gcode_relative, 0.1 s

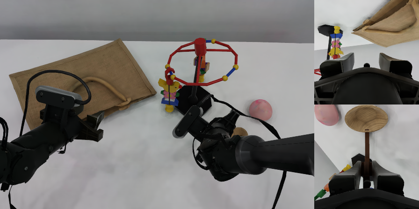R 320 -127 91, 64 -15 -76, -58 56 -59, 18. L 312 179 183, 77 -30 -56, 36 93 -1, 49. Camera 4 1 698, 54 4 -84, 3 -100 -2

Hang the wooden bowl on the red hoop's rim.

T1 G91 G1 X2.2 Y-5.2 Z11.9 A2.2 B-0.3 C1.0 S0.0
T2 G91 G1 X0.0 Y0.0 Z0.0 A0.0 B0.0 C0.0 S50.3
